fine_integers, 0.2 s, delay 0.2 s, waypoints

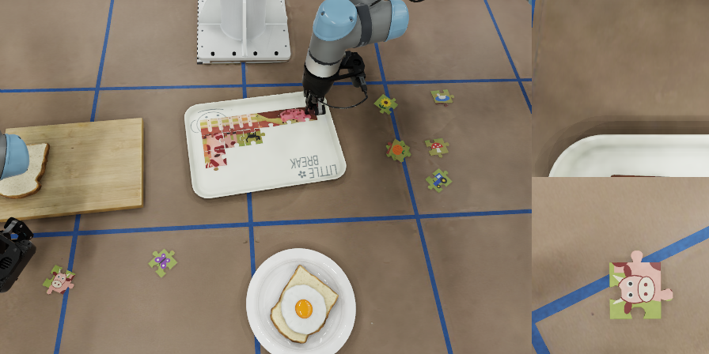R 670 -482 55, 0 -1 -100, 89 -45 0, 54. L 303 163 17, 0 0 -100, 99 11 0, 0. Camera 852 -40 828, -41 8 -91, 8 100 5
67036,-48185,5502,26716,16476,-86,5446,30275,16299,1722,20927,23418,-28,0

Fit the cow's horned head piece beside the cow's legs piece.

68750,-44720,1616,26750,16470,-42,5461,30295,16540,1633,21022,23337,-24,0
